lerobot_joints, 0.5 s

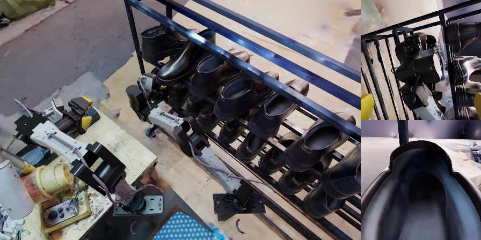R joints 47 155 132 16 76 5, 542 137 175, 88 -48 -3, -48 -88 2, 90. L joints 59 91 87 -84 74 13, 281 368 307, 83 -48 -29, 11 -37 92, 94. Camera -159 30 934, 53 0 -85, -2 -100 -1
{"right_j1.pos": 47.3, "right_j2.pos": 155.2, "right_j3.pos": 131.8, "right_j4.pos": 16.3, "right_j5.pos": 75.7, "right_j6.pos": 5.4, "right_grip.pos": 95, "left_j1.pos": 59.0, "left_j2.pos": 91.2, "left_j3.pos": 87.3, "left_j4.pos": -83.6, "left_j5.pos": 73.6, "left_j6.pos": 12.6, "left_grip.pos": 100}

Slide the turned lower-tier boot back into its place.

{"right_j1.pos": 45.0, "right_j2.pos": 158.6, "right_j3.pos": 133.0, "right_j4.pos": 15.9, "right_j5.pos": 74.5, "right_j6.pos": 8.3, "right_grip.pos": 51, "left_j1.pos": 58.9, "left_j2.pos": 92.6, "left_j3.pos": 88.4, "left_j4.pos": -82.7, "left_j5.pos": 73.8, "left_j6.pos": 12.3, "left_grip.pos": 100}
